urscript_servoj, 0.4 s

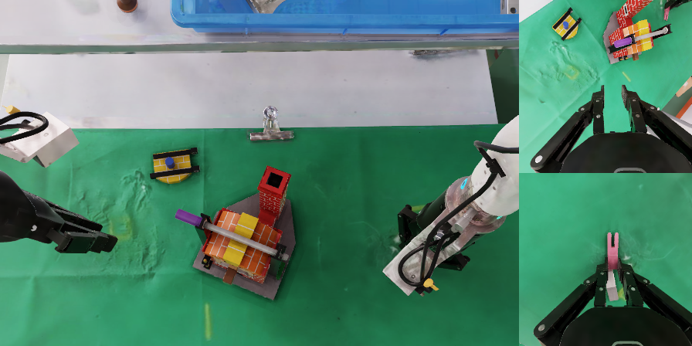R joints 110 -68 -105 44 -78 -72 -27, 426 -226 14, -7 7 -100, 68 73 1, 15. L joints -130 43 101 -58 57 85 -64, 402 216 200, 1 -45 -90, -57 -74 36, 29. Camera 249 10 891, 33 1 -94, 2 -100 0
servoj([1.9209, -1.1836, -1.8242, 0.7642, -1.3538, -1.2524, -0.4631]) # right
rq_move(216) # right
servoj([-2.2718, 0.7465, 1.7549, -1.0097, 0.9948, 1.4907, -1.1200]) # left
rq_move(180) # left

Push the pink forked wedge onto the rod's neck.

servoj([1.9333, -1.1778, -1.8246, 0.7794, -1.3531, -1.2608, -0.4532]) # right
rq_move(251) # right
rq_move(177) # left
